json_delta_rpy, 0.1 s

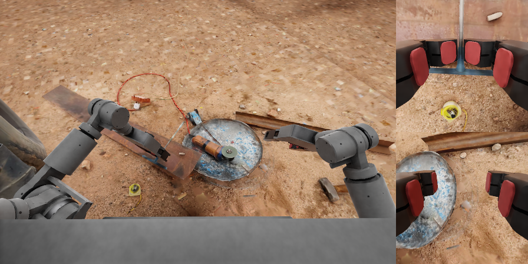R 634 -391 206, 53 0 -85, -29 -94 -18, 106. L 617 188 103, 17 -25 -95, -55 -82 12, 2. Base. Camera 139 0 951, 59 0 -80, 0 -100 0

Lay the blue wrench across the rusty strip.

{"left": {"position": {"x": -1.1, "y": -3.1, "z": -6.6}, "rotation": {"roll": 0.1, "pitch": -0.1, "yaw": -0.2}, "grip": 0.00}}
